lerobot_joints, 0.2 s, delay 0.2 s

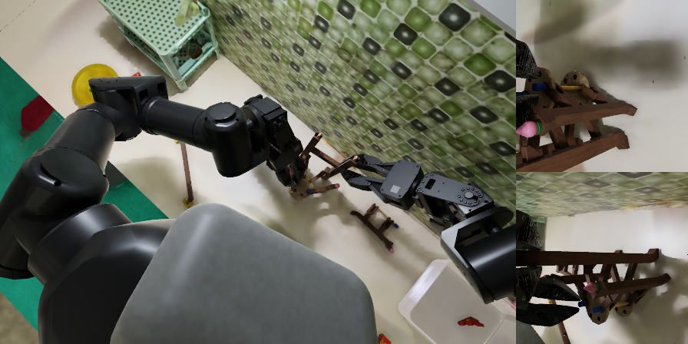R joints 59 -133 -41 -114 113 -3 -32, 381 -40 219, -10 70 -71, -99 -14 0, 16. L joints 153 140 130 -137 164 -65 74, 295 25 129, -6 -50 -86, 99 -12 0, 15. Camera 160 37 851, 11 10 -99, 67 -74 0
{"right_j1.pos": 59.4, "right_j2.pos": -132.8, "right_j3.pos": -40.5, "right_j4.pos": -113.7, "right_j5.pos": 112.7, "right_j6.pos": -3.4, "right_j7.pos": -31.5, "right_grip.pos": 17, "left_j1.pos": 153.3, "left_j2.pos": 139.8, "left_j3.pos": 129.7, "left_j4.pos": -136.9, "left_j5.pos": 163.6, "left_j6.pos": -65.4, "left_j7.pos": 73.9, "left_grip.pos": 16}

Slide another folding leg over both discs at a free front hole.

{"right_j1.pos": 59.4, "right_j2.pos": -132.8, "right_j3.pos": -40.5, "right_j4.pos": -113.7, "right_j5.pos": 112.7, "right_j6.pos": -3.4, "right_j7.pos": -31.5, "right_grip.pos": 0, "left_j1.pos": 151.1, "left_j2.pos": 136.4, "left_j3.pos": 134.1, "left_j4.pos": -141.5, "left_j5.pos": 165.8, "left_j6.pos": -67.9, "left_j7.pos": 78.7, "left_grip.pos": 16}
